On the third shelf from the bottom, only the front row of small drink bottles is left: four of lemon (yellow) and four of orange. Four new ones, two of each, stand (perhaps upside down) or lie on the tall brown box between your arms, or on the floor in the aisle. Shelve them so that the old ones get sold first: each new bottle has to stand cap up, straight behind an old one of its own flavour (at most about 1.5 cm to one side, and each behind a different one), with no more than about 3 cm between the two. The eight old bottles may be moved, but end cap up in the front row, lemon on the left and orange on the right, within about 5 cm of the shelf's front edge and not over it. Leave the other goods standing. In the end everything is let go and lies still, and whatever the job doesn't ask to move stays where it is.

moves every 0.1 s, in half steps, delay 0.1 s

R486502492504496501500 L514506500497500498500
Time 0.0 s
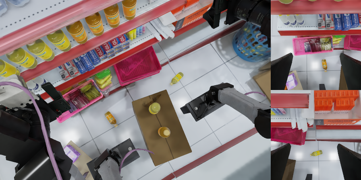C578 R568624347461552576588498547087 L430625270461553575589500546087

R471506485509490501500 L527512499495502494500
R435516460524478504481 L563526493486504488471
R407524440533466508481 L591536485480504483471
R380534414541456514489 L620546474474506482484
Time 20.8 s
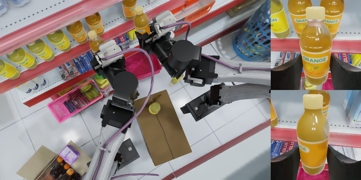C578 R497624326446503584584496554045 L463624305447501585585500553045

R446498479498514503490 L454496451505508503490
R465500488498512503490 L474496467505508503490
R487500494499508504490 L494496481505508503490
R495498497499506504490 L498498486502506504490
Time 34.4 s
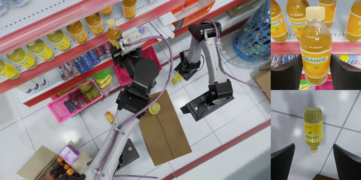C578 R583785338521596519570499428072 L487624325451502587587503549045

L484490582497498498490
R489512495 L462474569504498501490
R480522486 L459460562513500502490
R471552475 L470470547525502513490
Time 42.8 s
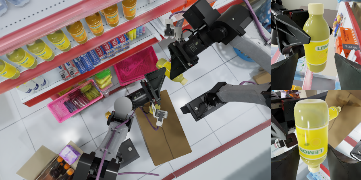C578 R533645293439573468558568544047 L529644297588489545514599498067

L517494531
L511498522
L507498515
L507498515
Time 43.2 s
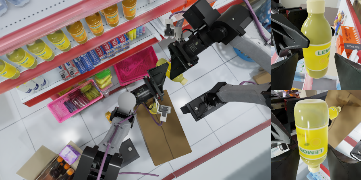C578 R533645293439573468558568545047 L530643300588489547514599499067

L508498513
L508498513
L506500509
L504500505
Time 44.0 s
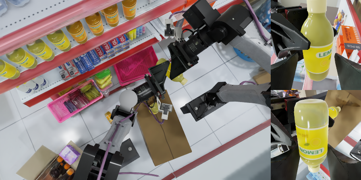C578 R533645293440573468558568545047 L531643301588489547514599498050

L500502500500500500460
L500498500501500498460
L500498500501500498460
L500498500501500498460
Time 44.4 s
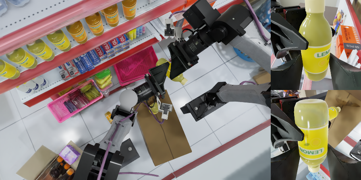C578 R533645294440573468558568545047 L531643302588489547513599498045

hold
hold
hold
hold
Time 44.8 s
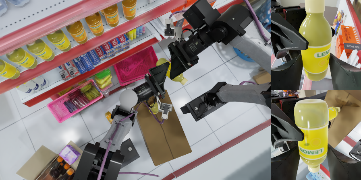C578 R533645294440573468558568545047 L531643302588489547514599498045

R500500497498500499518
R500500497498500499518
R500500497498500499516
L500496497
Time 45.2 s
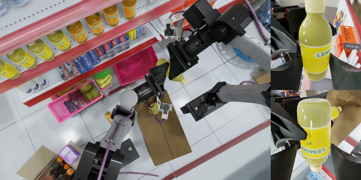C578 R533644293439572467558569544063 L531644302588489547513599498045

R502504501 L500494497
R503504502 L500496497
R502504501 L500496497
R510492510 L500496497
R516480519 L500496497
R520460541508498503500 L483496496497498498490
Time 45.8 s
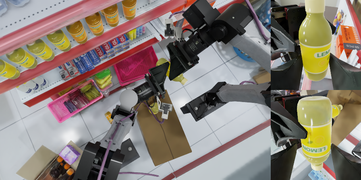C578 R535642294441573466560568542063 L531644302588489547514599498045

R524446560513496506500 L469496495495496497490
R486462559533488516500 L431498486487488491490
R448482549548480522500 L395500483479480488490
R425494531553480522495 L360500473470470477490
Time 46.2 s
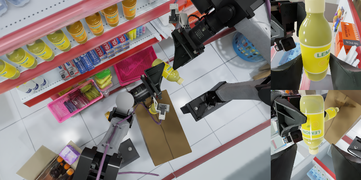C578 R530635303435572476551565557063 L519643300581488557519598493045

R419498519551484518495 L344498469464466468490
R417498510547492516500 L335494468461460458490
R419496507544498514500 L335492470461458451490
R423498502541504514500 L338482470464456443490
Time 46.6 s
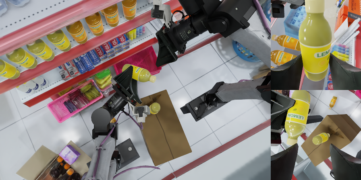C578 R515632304427567487535553577059 L493640296562484577538592487045

R424498501540508516500 L338478470466454437490
R427502500539512515500 L339472466469452432490
R428502501537514516500 L341466462476452430490
R426502505539518517500 L342452458484450428490
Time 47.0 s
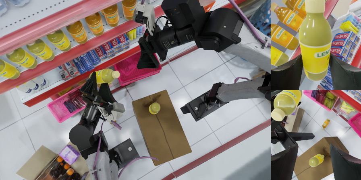C578 R497627301416554501525537589059 L459638290523484596573568494045

R427504507541522519500 L342436453492448428490
R423512512542526517500 L342438446494446428490
R423522519544532514500 L340444439497444427490
R421530526545536512500 L344452437502444431490
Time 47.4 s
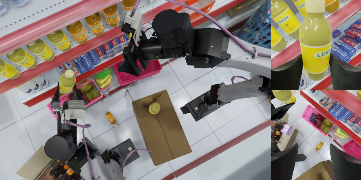C578 R483622298408538514524525594059 L435632282489489599591540515045

R425530531548538512500 L348458438504446432490
R430530534548540512500 L372464445507454441490
R436530536546540510500 L391462451509460452490
R443532533543540508500 L428462464509472470490
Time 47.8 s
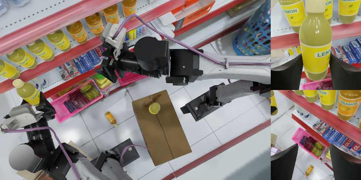C578 R466620297407517532534509594059 L413630272458498591591508542045

R448530529541538507500 L449464475508482481490
R452528523539538507500 L473470486506490492490
R453524518535536510500 L483474493502496497490
R456518514531534512500 L489478495
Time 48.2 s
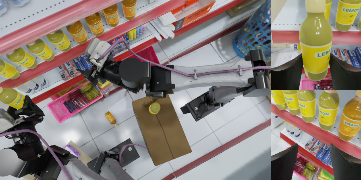C578 R455621298412497547547498588059 L408628270451500587587498549045

R459508510529532515500 L491478496
R461496507526530518500 L492478497
R462494503523530519500 L492478497
R464500499522528518500 L494482498
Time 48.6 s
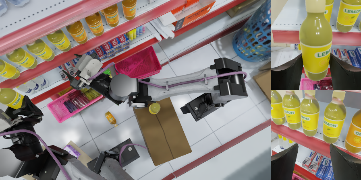C578 R445620296420476555557497582059 L407627269450500587587498549045

R463506496521528519500 L498490499
R467512499519528518500
R467516499520528517500
R473518503519526511500
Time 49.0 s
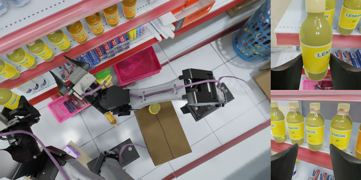C578 R438618294433457560566502575059 L406625269450500587587499550045

R478518507518524505500
R490516508513518499500
R499512509508512496500
R503508507503508495500
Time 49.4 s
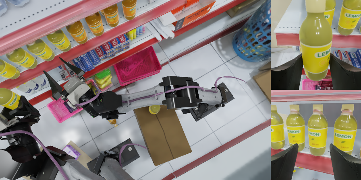C578 R435620294439450562571499570059 L406625269450500587587499550045

R504506505501506498500
R504506505
R504510505
R499512504
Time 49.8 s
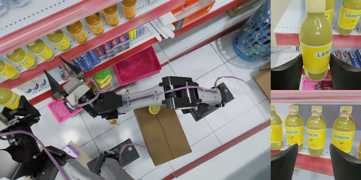C578 R436619295440449562573499569059 L406625269451500587587499549045

R499510502
R499506502
hold
hold
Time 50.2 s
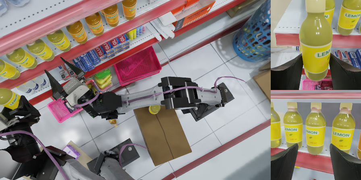C578 R436620295440450563573498568059 L406625269451500587587499549045

hold
R491496513
R483496525
R462498547
R447502565
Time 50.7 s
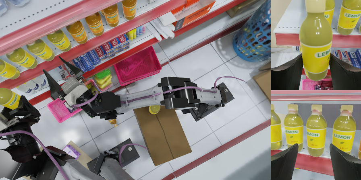C578 R433619295440450563573498568059 L406625269451500587587499549045

R447504575
R453502567
R464498545500494503500
R468498529500494503500
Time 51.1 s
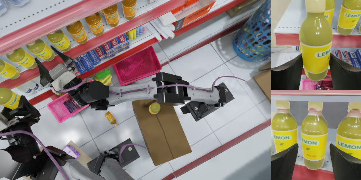C578 R425620306441451564575497567059 L406625269451500587587499549045

R479498520500494503500
R489500516
R493504517
R494502515
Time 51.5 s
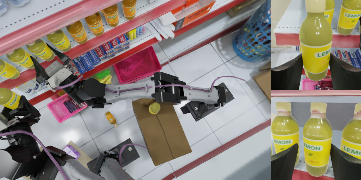C578 R424620306441450563574498568059 L406625269451500587587499549045

R494504515
R494504515
R495504514
R497502508
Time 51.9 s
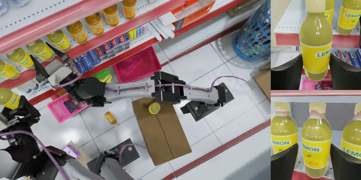C578 R423620308440450563573498568059 L406625269451500587587499549045

hold
hold
hold
hold
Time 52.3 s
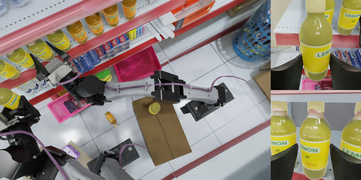C578 R423620308440450562573498569059 L406625269451500587587499549045

R500500500500500500460
R500500500500500500460
R501502498500500500460
R501502498500500500460
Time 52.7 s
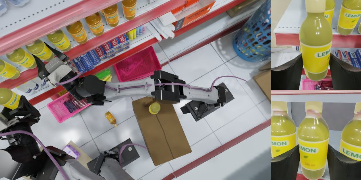C578 R423620309440450562573498569046 L406625269451500587587499549045

R501502498500500500460
R497492500493500495490
R494484501486500492490
R501482498467502484490
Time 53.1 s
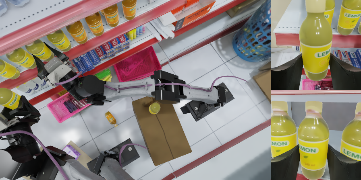C578 R421620309438453563572497569046 L406625269451500587587499549045

R512484496449504479490
R531492483444508483490
R545500463445512491490
R549516444461512500490
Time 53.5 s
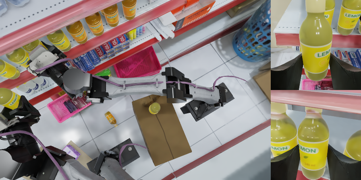C578 R422620309432480571572498569046 L406625269451500587587499549045

R548528431474508506490
R553530413490506508490
R557526401502504504490
R605480447507512505490 L510500510
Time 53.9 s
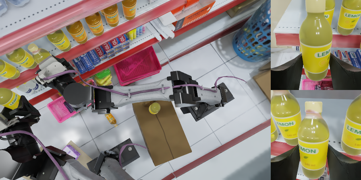C578 R427633296434487574574503567046 L406625269451500587587499549045

R653430504509524504490 L521500519501498498490
R689398554508532506490 L550500540
R702382585506536509490 L578496557
R681402580505532506490 L596498565502494501490
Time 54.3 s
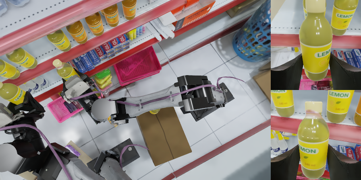C578 R449631296440484578579499561046 L415624276454500589589499546045

R655432572506528502490 L596512562498488499490
R611456551506520499490 L575528553495482497490
R582468533504514498490 L553534542492478494490
R552464519503508502490 L524536524491476496490
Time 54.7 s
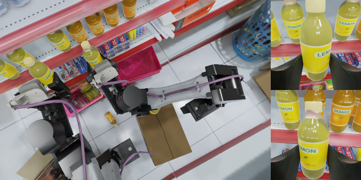C578 R467628305449483585586495551046 L436622290459499591591499541045

R538456512503504507490 L505532513491476496490
R532450510500504510490 L492526501492480497490
R530452509500502510490 L488518496496484499490
R530450509499502512490 L491510496497490500490
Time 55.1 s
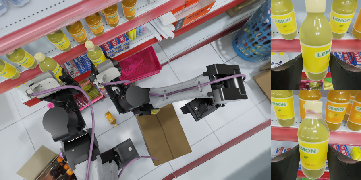C578 R468628306450483585586494550046 L435625291452503588588499548045

R530450509499502512490 L497508498
R526454508500502510490 L500508500
R517470504500502507490 L500508500
R506492502 L500508500
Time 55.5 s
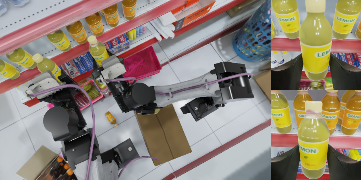C578 R471621307452481585587499549046 L435625291450503587587499550045

R500506500 L500508500
R498508499 L502508501
R497506500 L500508500
R496504499 L500508500
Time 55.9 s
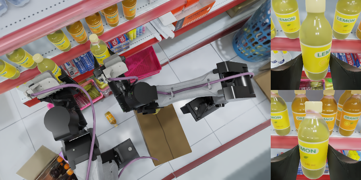C578 R471622307452481586587499549046 L435625291450503587587499550045

R497502498 L500508500
R497502500 L500508500
R496502499 L500508500
R497502498 L500508500
R498502499 L500506500
hold
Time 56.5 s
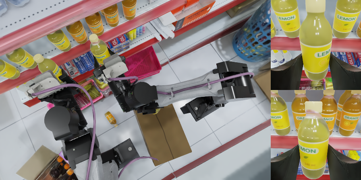C578 R471622307452481586587499549046 L435626291450504587587500550045

hold
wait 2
L495500511
L487500522497500498490
L476496542494502498490
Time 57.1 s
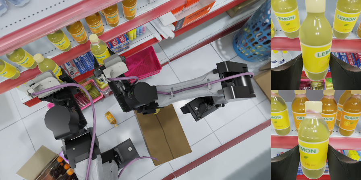C578 R471622307452481586587499549046 L434629293450507586587500550045

L467480558496502499490
L463444560
L466420556511502505490
L470420550524502512490
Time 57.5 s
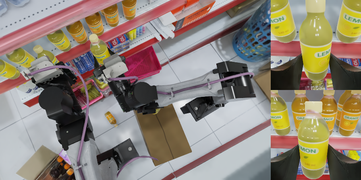C578 R471622307452481586587499549046 L429628303450509586586501550045

L470430547533502516490
L476456537537502521490
L479486530537502521490
L484516523532502520490
